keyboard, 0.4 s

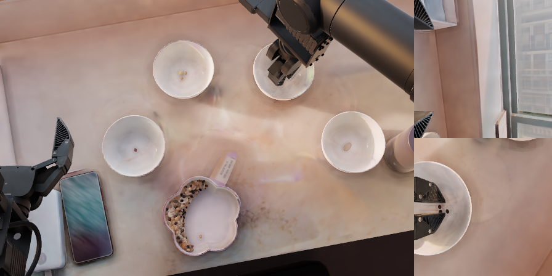R 154 968 351, 0 100 0, 76 0 65, 16. L -286 786 219, -3 31 95, 100 1 3, 108. Camera 998, 0 98 22, 100 0 0

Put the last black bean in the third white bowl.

R> d9 r63 s2 z52
